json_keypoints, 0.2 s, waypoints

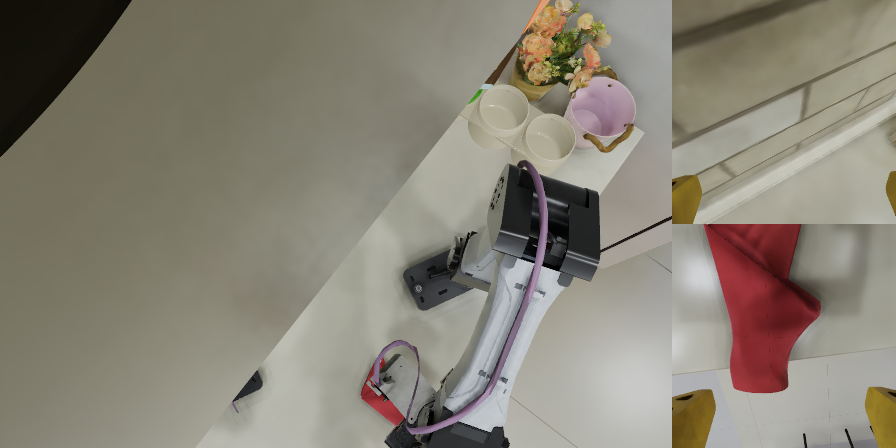R -172 -69 79, 2 -2 -100, 36 -93 3, 78. L 272 168 317, 83 -2 -56, -2 -100 1, 94. Camera -68 29 1027, 21 -10 -97, -42 -91 0
{"right": {"points": [-174.8, -65.9, 198.8, -189.5, -23.1, 77.3, -154.4, -114.6, 80.4]}, "left": {"points": [173.2, 170.6, 384.8, 271.2, 110.8, 317.7, 273.3, 225.2, 316.5]}}

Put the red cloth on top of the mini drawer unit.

{"right": {"points": [-187.0, -58.4, 160.2, -205.0, -16.4, 39.0, -171.6, -108.1, 41.6]}}
